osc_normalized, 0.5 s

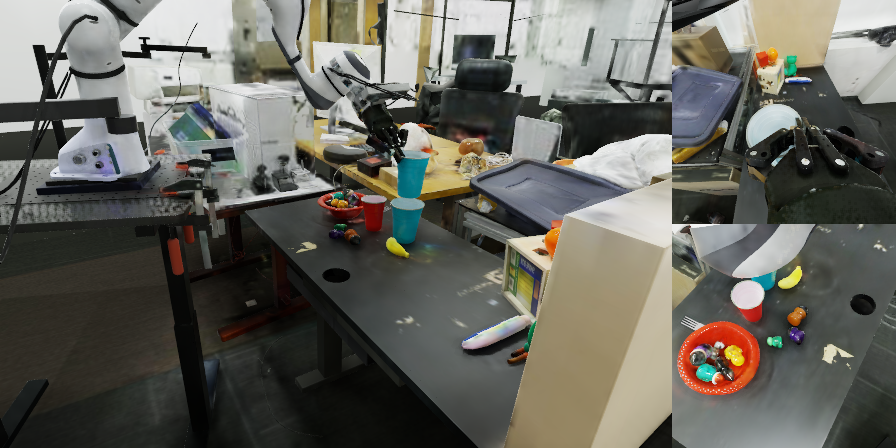R 720 -87 257, 25 -77 -58, -96 -27 -5, 7. Camera 351 -1141 548, 17 90 -40, 98 -18 1

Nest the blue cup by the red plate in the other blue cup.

[-0.012, 0.026, -0.166, 0.051, 0.004, 0.001, 1.00]
